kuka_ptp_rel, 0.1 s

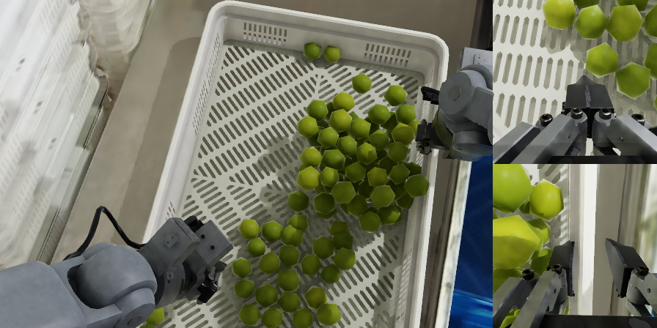R joints 11 58 -84 53 138 -27 33, 628 -304 56, 26 -8 -96, -28 -96 0, 29. L joints 5 -53 74 -86 -65 21 -7, 473 41 35, 33 -44 -84, -80 -60 0, 0. Camera 116 33 1101, 44 -3 -90, -7 -100 0

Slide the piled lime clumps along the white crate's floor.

R: GRIP(29.9)
L: PTP_REL {A1 -0.02, A2 -0.03, A3 0.04, A4 0.00, A5 -0.04, A6 -0.06, A7 -0.06}
